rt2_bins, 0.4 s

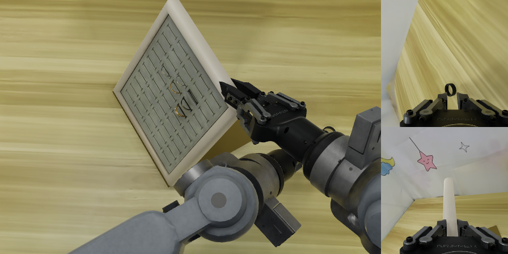R 415 12 202, 63 68 -37, 48 -72 -51, 16. L 393 -151 28, 51 -57 -64, -43 48 -77, 16. Camera 97 40 1000, 30 2 -95, 6 -100 0

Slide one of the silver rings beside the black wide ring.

0 128 128 128 128 128 128 255 102 161 151 123 125 123 214
